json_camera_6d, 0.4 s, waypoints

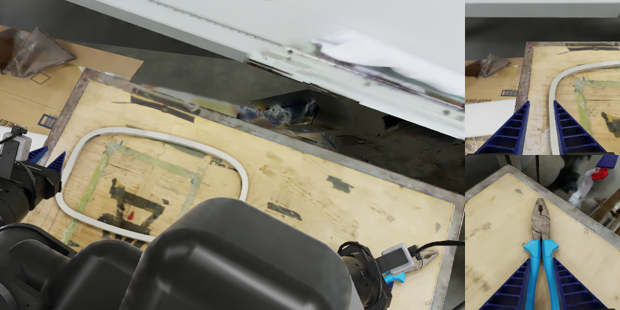R 286 223 1079, 64 2 77, 38 86 -34, 34. L -345 -5 1117, 27 -55 79, 95 29 -12, 36. Camera 1100, 0 -36 -93
{"right": {"position": [0.286, 0.223, 1.079], "rotation": [0.663, -0.512, -0.545, 0.384, 0.859, -0.339], "gripper": 0.034}, "left": {"position": [-0.345, -0.005, 1.117], "rotation": [0.169, -0.780, -0.603, 0.949, 0.295, -0.116], "gripper": 0.036}}

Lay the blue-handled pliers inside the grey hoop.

{"right": {"position": [0.286, 0.218, 1.067], "rotation": [0.661, -0.512, -0.549, 0.385, 0.859, -0.337], "gripper": 0.000}, "left": {"position": [-0.354, -0.016, 1.099], "rotation": [0.171, -0.777, -0.606, 0.947, 0.298, -0.115], "gripper": 0.036}}
